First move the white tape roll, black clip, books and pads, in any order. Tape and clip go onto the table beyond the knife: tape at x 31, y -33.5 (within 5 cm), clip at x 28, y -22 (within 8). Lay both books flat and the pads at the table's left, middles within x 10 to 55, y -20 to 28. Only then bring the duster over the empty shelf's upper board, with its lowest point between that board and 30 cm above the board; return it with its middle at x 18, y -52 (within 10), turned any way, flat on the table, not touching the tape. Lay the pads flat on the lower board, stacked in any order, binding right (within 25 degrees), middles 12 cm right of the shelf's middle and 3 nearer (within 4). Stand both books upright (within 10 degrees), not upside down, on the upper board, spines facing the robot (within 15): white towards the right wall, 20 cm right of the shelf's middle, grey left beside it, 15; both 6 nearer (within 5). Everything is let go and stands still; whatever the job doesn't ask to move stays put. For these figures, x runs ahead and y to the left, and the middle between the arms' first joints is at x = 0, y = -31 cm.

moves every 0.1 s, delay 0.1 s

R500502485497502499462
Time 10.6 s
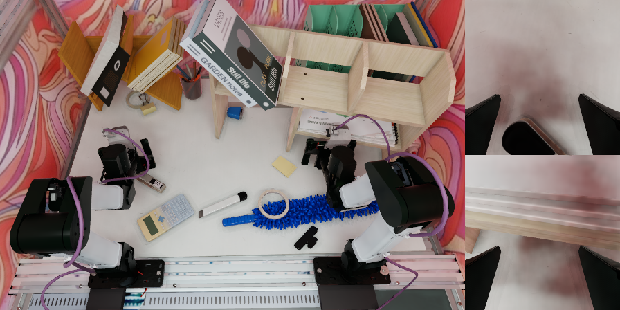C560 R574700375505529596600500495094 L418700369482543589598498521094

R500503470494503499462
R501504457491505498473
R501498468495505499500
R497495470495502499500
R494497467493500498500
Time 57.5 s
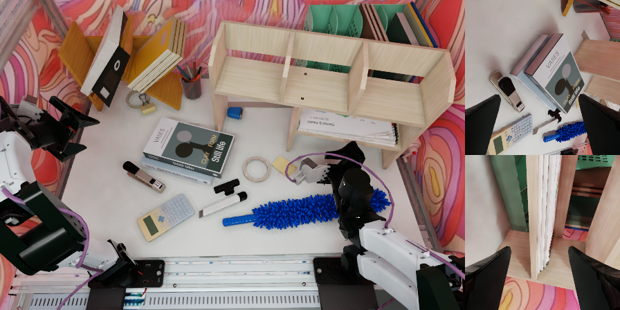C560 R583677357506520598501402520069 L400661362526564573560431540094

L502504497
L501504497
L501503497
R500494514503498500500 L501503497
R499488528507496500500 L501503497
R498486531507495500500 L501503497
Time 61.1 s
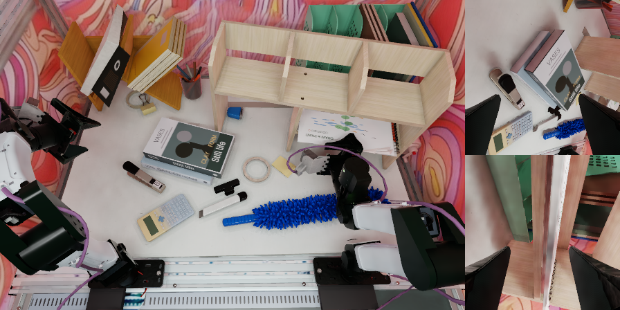C560 R585679365504520598502402520071 L400662361527564572559430540094

R498476497
R499490500496502499500
R501506502493502498500
R502507503494502498500
R501501504497502499500
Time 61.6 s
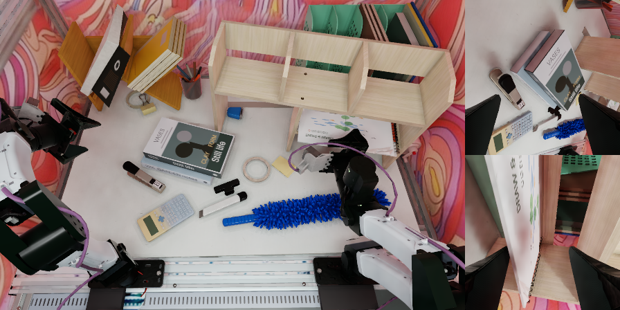C560 R584672363504518598502402517071 L400662361527564572559430540094

R501498504498502499500
R501498504
R501497504
R501497504
R501497504
R500496505
R500496505
R500496505
R501496505
R501496505
R501497504
R500497503
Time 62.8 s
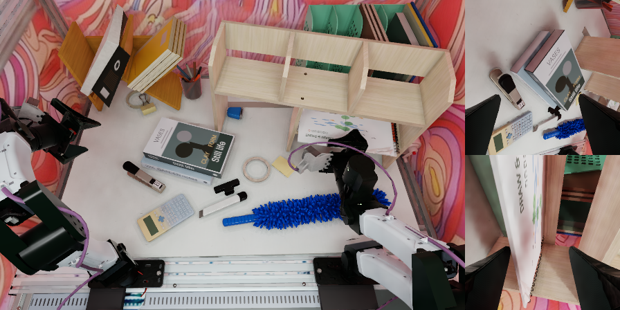C560 R584672363504519598502402519071 L400662361527564572559430540094

R500498503
R500498503
R501497503
R501497503
R501497503
R501497503
R501497503
R501497503
R501497503499501500460
R500498502499501500460
R500499501499500500460
R500498501500500500467
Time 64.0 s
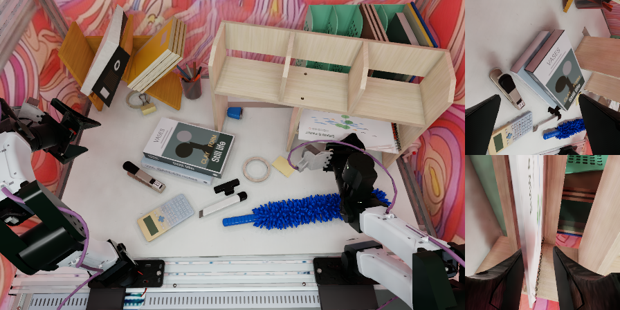C560 R584672364505521598502402521030 L400662361527564572559430540094

R500496501501500500472
R500494501502500500488
R500500500501500499495
hold
hold
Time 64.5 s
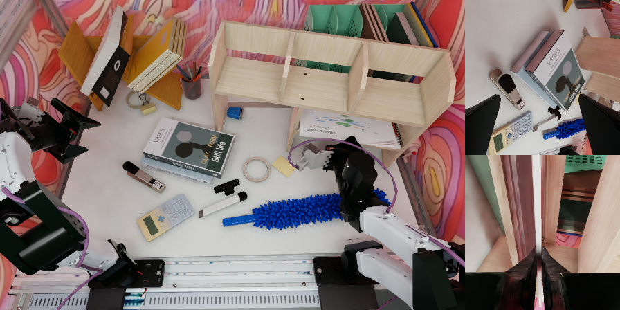C560 R585672364505520598503402520005 L400662361527564572559430540094

R501503489497500499496
R502507479495500500496
R501504470495499500496
R499503467496498500496
R497508464495496499496
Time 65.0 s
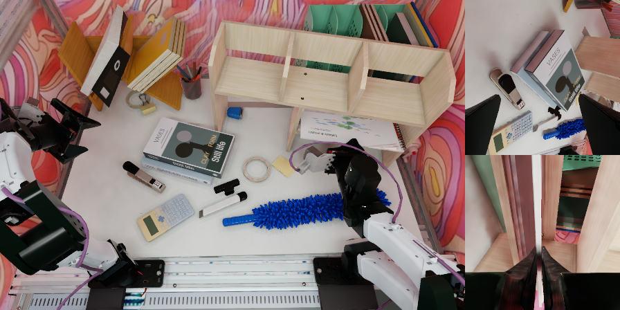C560 R585669360505521598503402521005 L400662361527564572559430540094

R496514462493494498496
R500518459492495498496
R503519458492497498496
R503515460494500499496
R503512463496502500496
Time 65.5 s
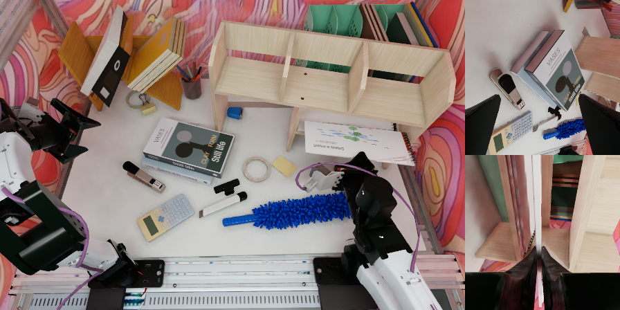C560 R585665345501517598503402517005 L400662361527564572559430540094

R495504476500504503496
R490495487503507506496
R482492494504508507496
R480488496505510508496
R478484497506512510496
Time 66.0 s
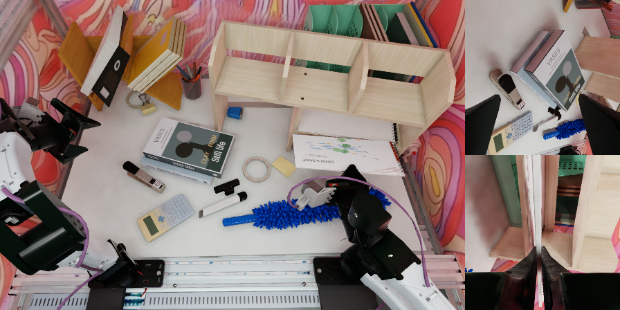C560 R576667338495520598503402520005 L400662361527564572559430540094

R476480498507513511496
R481477499508513512496
R479479501508511513496
R476482502508509513496
R474484502506506512496
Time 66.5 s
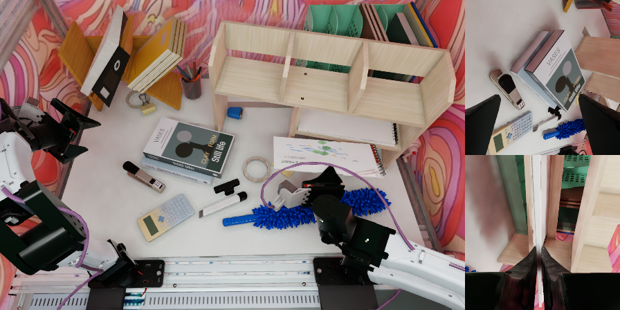C560 R562668337498521598504402522005 L400662361527564572559430540094

R467487503505504510496
R465490504504504508496
R467490504504505508496
R465492504503505506496
R464493504503505505496
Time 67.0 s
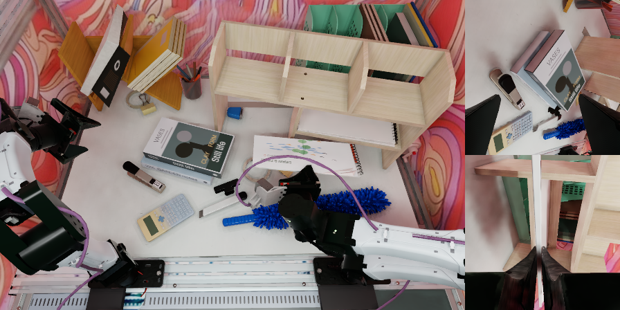C560 R547668338497522597504403522005 L400662361527564572559430540094

R463495504502505503496
R461497504501504502496
R462497504501503501496
R462498504500503500496
R476498502500503499496
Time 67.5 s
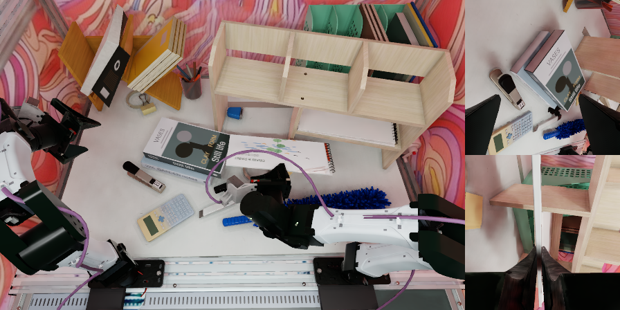C560 R529669341497525597505403525005 L400662361527564572559430540094

R477498503499503498496
R475498503498503497496
R465499505496502497496
R474500503497502497496
R475501502496501497496
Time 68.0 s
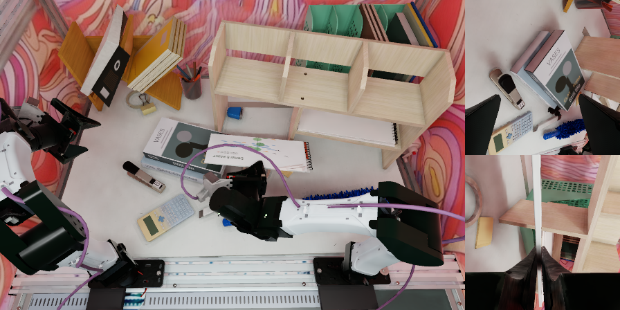C560 R515670343497528596505404528005 L400662361527564572559430540094

R474501503495501496496
R465500505494501496496
R460500506493500497496
R462501505492500497496
R467501505493500496496
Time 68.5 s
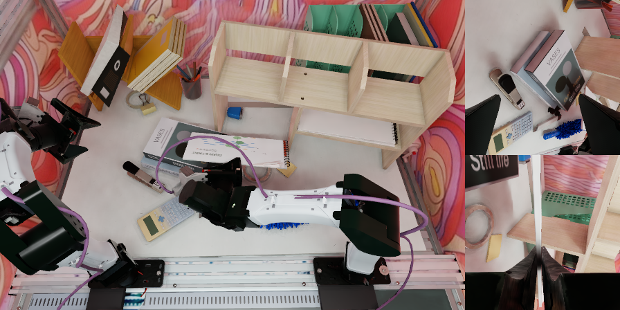C560 R499670346497534594505406534005 L400662361527564572559430540094

R467500505493501496496
R467500505493501496496
R473500504494501496496
R473500504494500496496
R473499504494500495496
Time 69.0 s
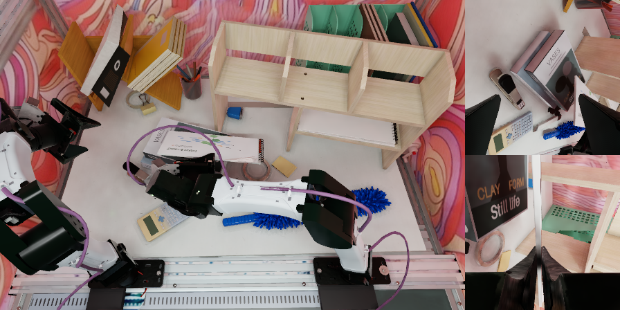C560 R482670349496542591506410542005 L400662361527564572559430540094

R479498503495501496496
R479500504496501497496
R484503504497501497496
R482502506498501498496
R490502504
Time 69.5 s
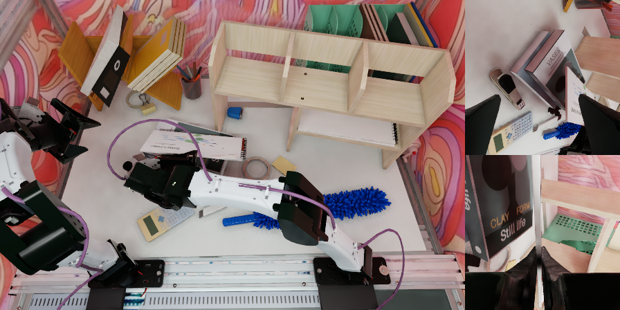C560 R470670351495546589507412546005 L400662361527564572559430540094

R495504504500501497496
R498505504501501498496
R496504506
R496503506
R497502506
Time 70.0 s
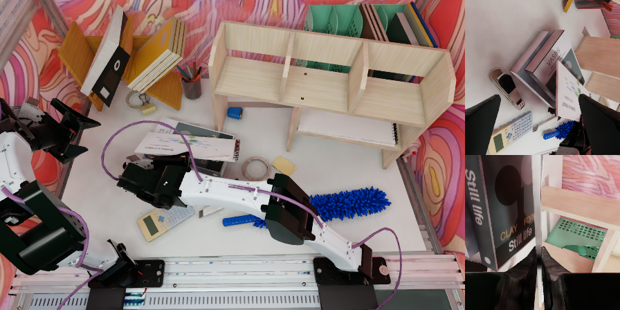C560 R465675353495547588507412547005 L400662361527564572559430540094

R499501506
R500501505
R499502506
R499504506
R500503505
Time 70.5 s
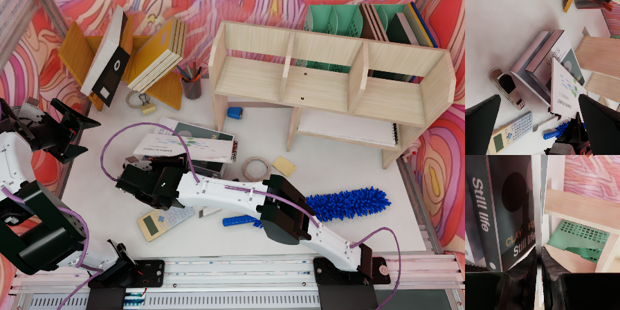C560 R464677353495547588507412547005 L400662361527564572559430540094

R501500504
R501497504
R502496504
R503496504
R503496504
R503496504
R503496504
R503496504
R502496503
R502496503
R502497503
R502497503
R502497503
R502497503
R502497503
R502497503
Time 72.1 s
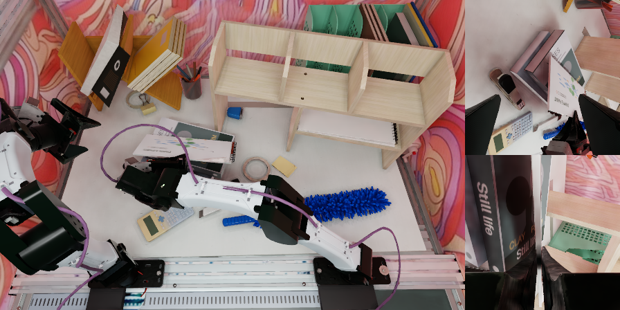C560 R463678353495547588507412547005 L400662361527564572559430540094

R502497502
R502497502
R501497501
R501497501
R501497501
R501497501
R501497501
R501497501
R501497501
R502503498498501499540
R503509495495501499540
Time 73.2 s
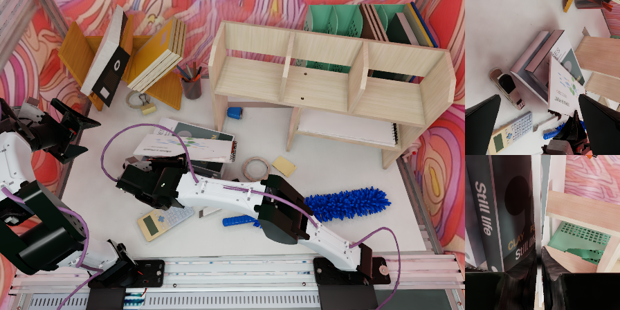C560 R464678354495547588507412547007 L400662361527564572559430540094

R504514491493501499540
R505520487491501498528
R505521480491501498524
R504520475491501498514
R503514469492501498500
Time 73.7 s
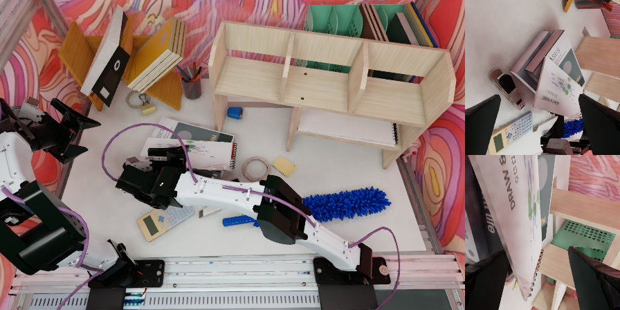C560 R464679353497549587507413550069 L400662361527564572559430540094

R500509463493500499500
R500500464495499500500
R503494468497498501500
R514491483499498501500
R525486496
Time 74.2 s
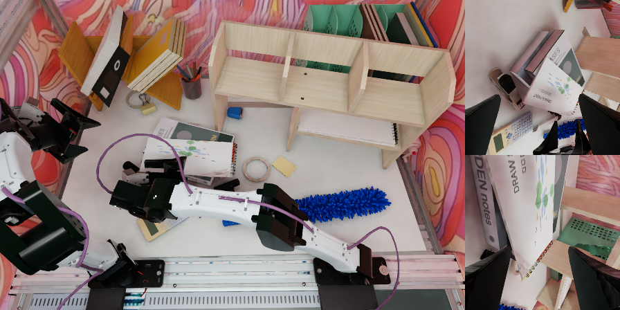C560 R463681343496552585506415552069 L400662361527564572559430540094

R537481507501499502500
R538474513502499504500
R532476514502499505500
R532481515502499504500
R534488512502498503500
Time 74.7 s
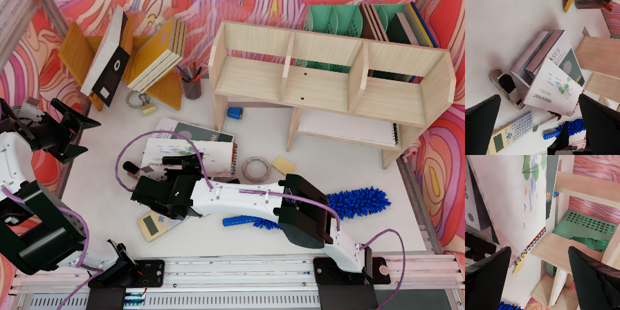C560 R477676347496550586507414550069 L400662361527564572559430540094

R537493509
R539491510502497501500
R539489511502497503500
R540491510502497502500
R540492509502497502500
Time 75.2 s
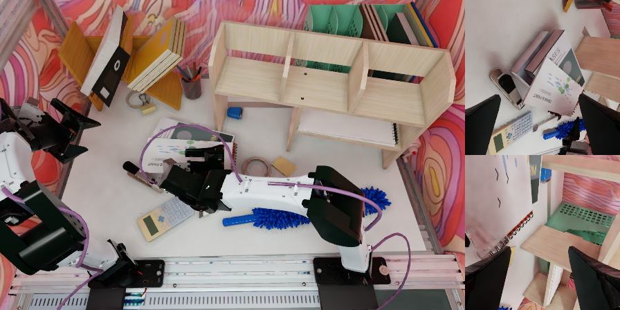C560 R492675351498547588504412547069 L400662361527564572559430540094

R539494509501496503500
R540497508501495502500
R541499508501495502500
R539499508502495502500
R538500507502495502500
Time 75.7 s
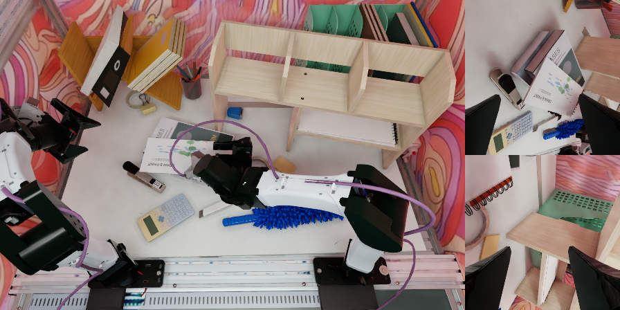C560 R510673356499544590503410544069 L400662361527564572559430540094

R538501506502494502500
R538501506503494503500
R538502505503494503500
R537502505504494503500
R536503504504493502500
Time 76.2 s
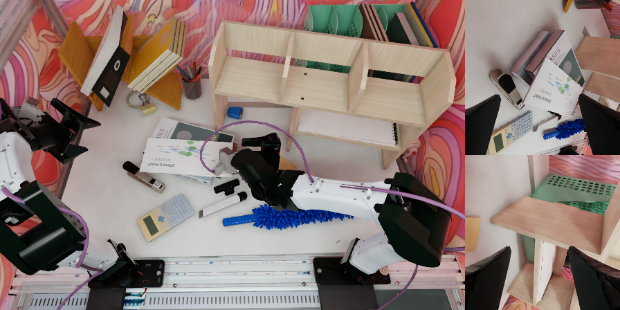C560 R528673360500539592503408539069 L400662361527564572559430540094

R535503504504493502500
R535503503505493502500
R535503502506493502500
R534504501506492502500
R534505499506493501500
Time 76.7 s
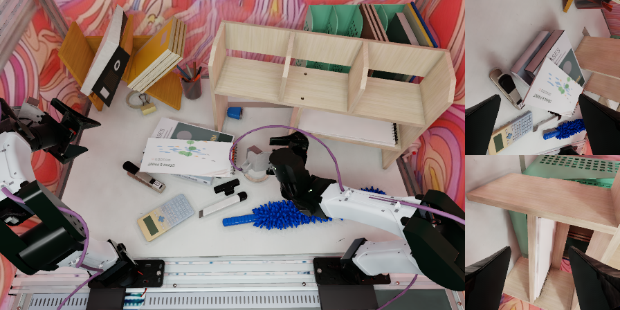C560 R547673362501533594503406533069 L400662361527564572559430540094

R533504498506493501500
R533505497506493501500
R520505497504493501500
R519506495504493501500
R519508493504494501500
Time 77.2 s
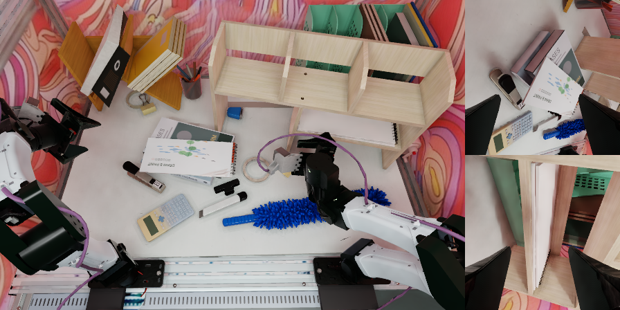C560 R565674362505527596502404527069 L400662361527564572559430540094

R525512490504495501500
R523510491503496500500
R514508493503494501500
R508506494503493501500
R506508493502493501500
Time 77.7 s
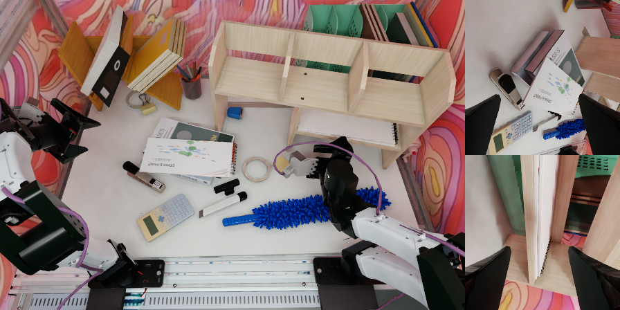C560 R577676360509523597501403523069 L400662361527564572559430540094

R504509493502494501500
R501508494501494501500
R500508495501494501500
R500508495501494501500
R500508494501494502500
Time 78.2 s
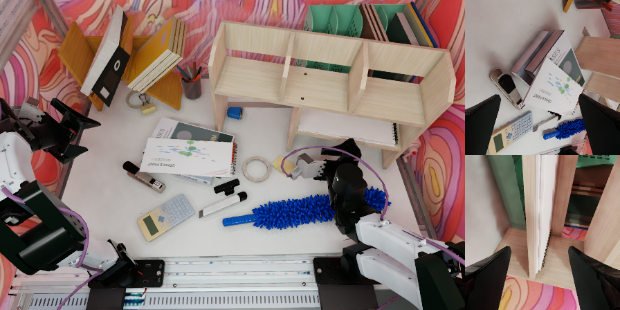C560 R583676358511521597501402521069 L400662361527564572559430540094

R499509494501494502500
R497508495501494502500
R494508496500493502500
R492508496500493502500
R491508496499493501500
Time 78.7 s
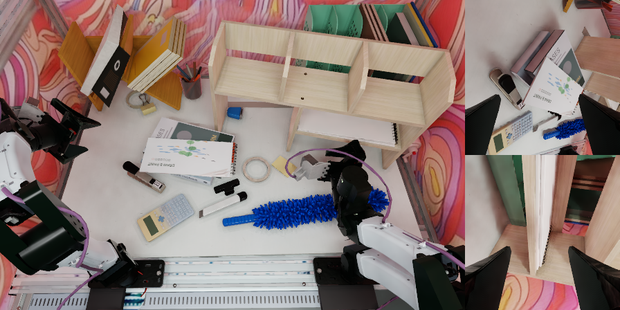C560 R585677358511519597501402519069 L400662361527564572559430540094

R491508496499493501500
R491508496499494501500
R491509496499494502500
R492510496499494502500
R492510496499494502500
R492510496499494502500
R492511496499494502500
R492511496498494502500
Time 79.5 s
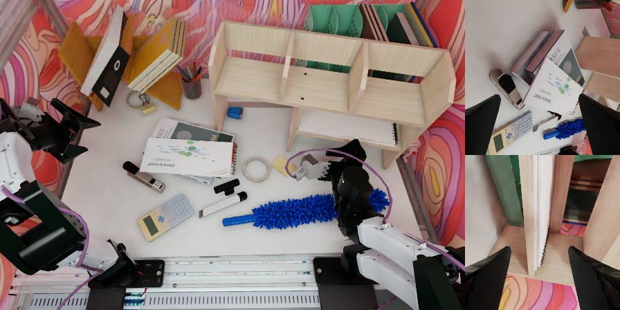C560 R585676358511518598501402518069 L400662361527564572559430540094

R492511496498494502500
R492511496498494501500
R492511496498494501500
R492511496498494502500
R492511496498494502500
R492511496498494502500
R492511496498494502500
R492511496498494502500
R493509496498495502500
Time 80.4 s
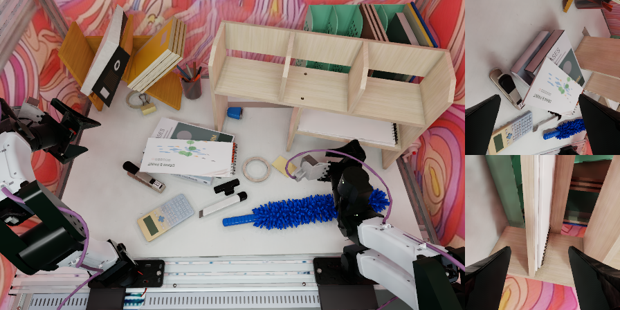C560 R584677357510519598501402519069 L400662361527564572559430540094

R495505498500496502500
R496502499
R498503499
R498502500
hold
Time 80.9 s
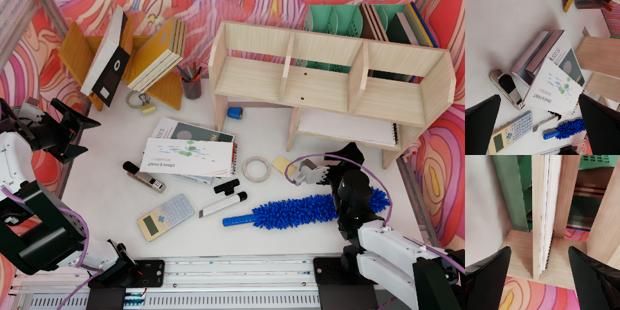C560 R583678357506520598500402520069 L400662361527564572559430540094

hold
hold
hold
R499502500
hold
